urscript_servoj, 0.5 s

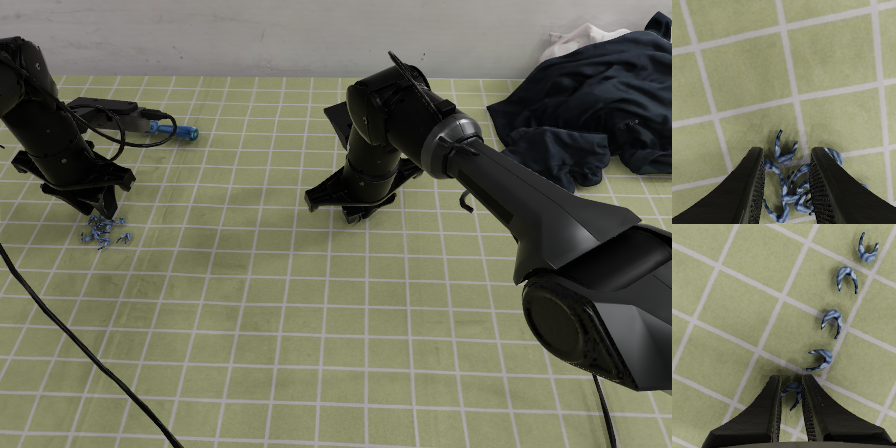R joints 32 150 -141 -4 65 9, 513 -5 12, 30 12 -95, 40 -92 1, 13. L joints 7 136 -115 -7 64 20, 512 321 24, 16 -4 -99, -25 -97 0, 23. Camera 11 18 525, 68 0 -73, 0 -100 -1
servoj([0.5526, 2.6170, -2.4615, -0.0722, 1.1372, 0.1499]) # right
rq_move(222) # right
servoj([0.1195, 2.3689, -1.9996, -0.1227, 1.1255, 0.3576]) # left
rq_move(195) # left

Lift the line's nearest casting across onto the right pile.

servoj([0.5534, 2.5475, -2.4319, -0.0758, 1.1571, 0.1542]) # right
rq_move(255) # right
servoj([0.1207, 2.3356, -2.0172, -0.1216, 1.1678, 0.3532]) # left
rq_move(194) # left
